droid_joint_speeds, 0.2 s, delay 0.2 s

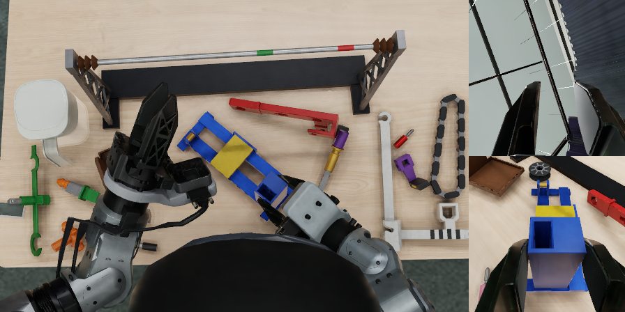R joints 4 -21 27 -8 -1 5 24, 194 -34 94, 56 67 -49, 77 -64 0, 37. L joints -13 49 -55 -18 89 55 28, 264 93 304, 80 -37 47, 60 38 -71, 27. Camera 109 20 821, 18 0 -98, 2 -100 0

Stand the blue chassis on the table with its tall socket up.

[-0.01, -0.01, -0.01, -0.01, 0.01, 0.02, 0.02, 1.00, 0.00, 0.00, 0.00, 0.00, 0.00, 0.00, 0.00, 0.67]
